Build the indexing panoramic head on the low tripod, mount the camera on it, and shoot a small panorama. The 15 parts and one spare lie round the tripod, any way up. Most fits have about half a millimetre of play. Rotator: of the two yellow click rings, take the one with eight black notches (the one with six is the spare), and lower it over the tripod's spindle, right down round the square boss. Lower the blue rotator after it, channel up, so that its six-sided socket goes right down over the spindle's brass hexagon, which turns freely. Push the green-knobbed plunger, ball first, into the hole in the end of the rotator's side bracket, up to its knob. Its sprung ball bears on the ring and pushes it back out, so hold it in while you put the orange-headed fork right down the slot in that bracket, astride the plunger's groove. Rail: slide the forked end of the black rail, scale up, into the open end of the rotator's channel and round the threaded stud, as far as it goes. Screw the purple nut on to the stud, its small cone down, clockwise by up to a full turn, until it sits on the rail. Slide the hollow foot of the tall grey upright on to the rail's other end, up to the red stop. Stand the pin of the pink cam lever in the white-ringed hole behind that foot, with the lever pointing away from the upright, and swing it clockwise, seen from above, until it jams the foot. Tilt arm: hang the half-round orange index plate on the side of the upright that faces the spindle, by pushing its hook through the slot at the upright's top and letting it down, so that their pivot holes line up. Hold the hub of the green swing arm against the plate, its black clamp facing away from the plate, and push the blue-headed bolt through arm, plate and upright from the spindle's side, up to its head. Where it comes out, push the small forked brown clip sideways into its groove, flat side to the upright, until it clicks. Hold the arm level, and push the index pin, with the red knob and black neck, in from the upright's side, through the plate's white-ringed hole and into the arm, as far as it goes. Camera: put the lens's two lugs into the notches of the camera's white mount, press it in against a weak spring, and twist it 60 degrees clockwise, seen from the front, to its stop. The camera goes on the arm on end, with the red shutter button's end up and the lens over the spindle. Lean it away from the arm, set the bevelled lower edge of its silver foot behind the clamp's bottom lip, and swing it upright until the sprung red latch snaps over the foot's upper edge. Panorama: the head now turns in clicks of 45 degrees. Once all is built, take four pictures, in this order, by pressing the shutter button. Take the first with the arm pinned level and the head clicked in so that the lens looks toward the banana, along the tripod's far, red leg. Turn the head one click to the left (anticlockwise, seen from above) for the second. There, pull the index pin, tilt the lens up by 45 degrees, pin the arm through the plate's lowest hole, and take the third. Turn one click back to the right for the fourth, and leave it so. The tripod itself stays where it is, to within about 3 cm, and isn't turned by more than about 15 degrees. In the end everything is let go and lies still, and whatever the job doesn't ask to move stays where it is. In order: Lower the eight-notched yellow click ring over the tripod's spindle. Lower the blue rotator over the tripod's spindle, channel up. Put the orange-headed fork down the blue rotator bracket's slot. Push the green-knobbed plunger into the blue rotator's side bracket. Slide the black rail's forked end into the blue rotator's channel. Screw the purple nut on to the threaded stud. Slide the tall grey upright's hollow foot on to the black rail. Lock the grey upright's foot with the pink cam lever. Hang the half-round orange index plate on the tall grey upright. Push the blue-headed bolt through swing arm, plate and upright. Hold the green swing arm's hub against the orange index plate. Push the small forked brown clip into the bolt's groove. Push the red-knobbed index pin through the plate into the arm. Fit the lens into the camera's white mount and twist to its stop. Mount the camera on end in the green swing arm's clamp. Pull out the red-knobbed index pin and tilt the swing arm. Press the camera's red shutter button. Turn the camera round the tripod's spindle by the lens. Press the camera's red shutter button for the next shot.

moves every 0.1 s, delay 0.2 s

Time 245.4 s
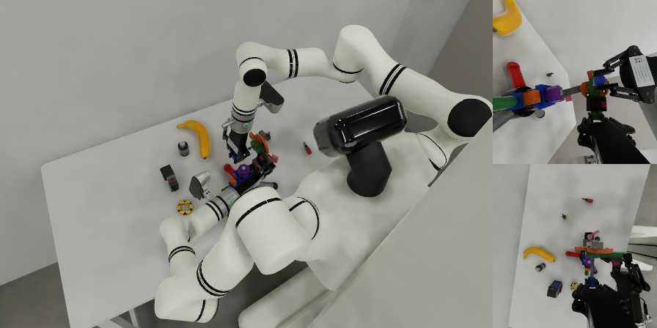C556 R491706391486599498559507419018e555625400 L518709386572511569524403491022e475673288

R503501502
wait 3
R502500501
R502500501
R502500501
R502500501
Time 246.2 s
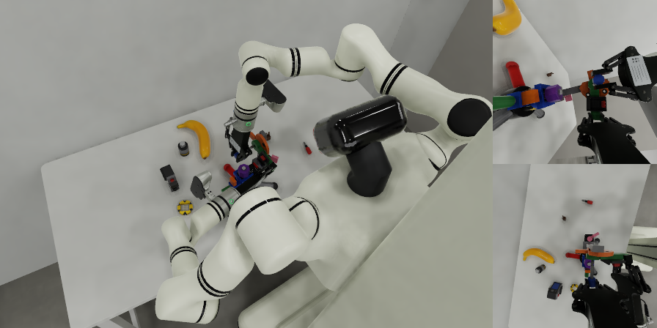C556 R493706393486599498559507419018e556625402 L519709387572512569524403492022e475673287

R503500501
R503500502
R503500502
R503500503
R504500503
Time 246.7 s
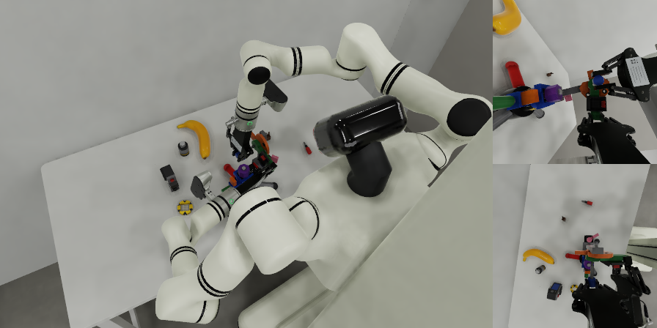C556 R494706393486599498559507419018e557625402 L519709387572512569524403491022e475673287

R504500504
R504500504
R500500500 L500500500
R500500500
hold
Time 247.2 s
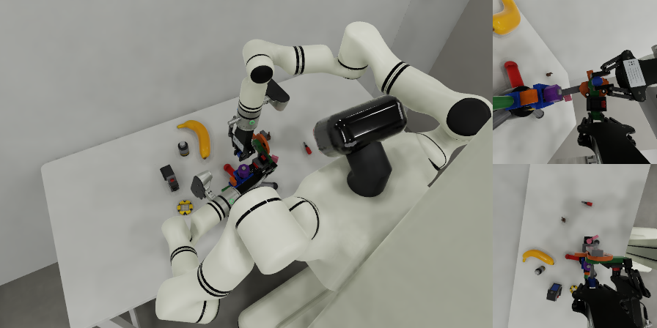C556 R495706394486599498559507419018e558625403 L519709387572511569524403491022e475673287

hold
R501499500
R502499501
R503500502
R503500503
R504500503
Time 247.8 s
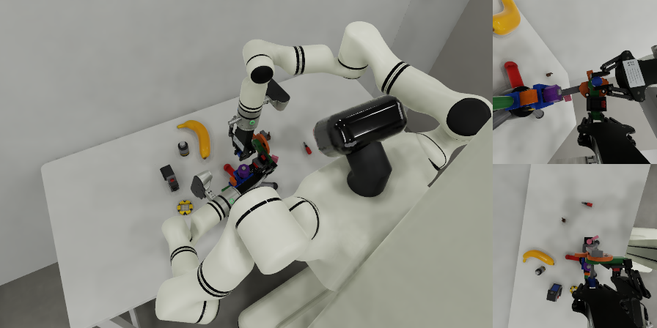C556 R495706394486599498559507419018e558625404 L519709387572511569524403491022e475673287

R504500503
R504500503
R504500503
R504500503
R504500504
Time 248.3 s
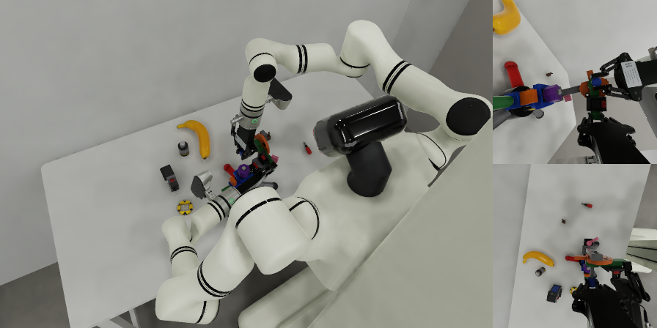C556 R496706395486599498559507419018e560626405 L519709387572512569524403491022e475673287

R504500504
R504500504
R505500504
R505500505
R505500505
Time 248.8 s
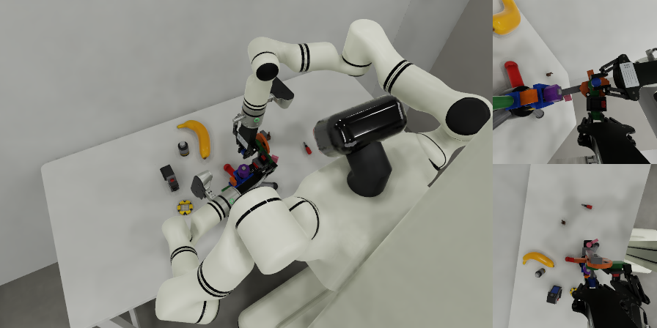C556 R498706396486599498559507419018e561626406 L519709387572512569524403491022e475673287

R506500505
R500500500500500500490
hold
hold
hold
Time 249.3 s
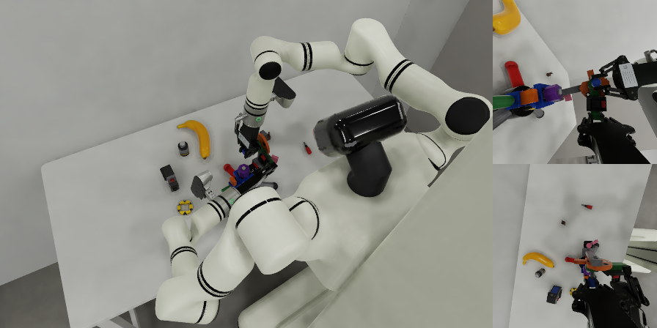C556 R498706396486599498559507419018e562626407 L519709387572512569524403492022e475673287

hold
R500499499501500499490 L500501500501500502490
R499499499502500498490 L500502500501500504490
R500500500500500500490 L500500500500500500490
R500500500500500500490 L500500500500500500490
hold
